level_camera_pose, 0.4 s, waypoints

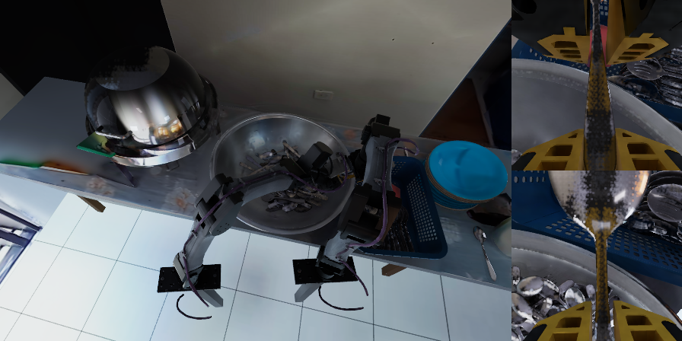R 335 768 473, 7 99 11, 21 9 -97, 10. L 269 780 460, 79 59 17, 20 2 -98, 14. Camera 961, -2 84 54, 100 2 0
R584692368507599511521509403010 L567695365579559517520502402014

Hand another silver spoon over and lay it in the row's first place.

R584692368508599511520509402000 L567695365579559517520502402029
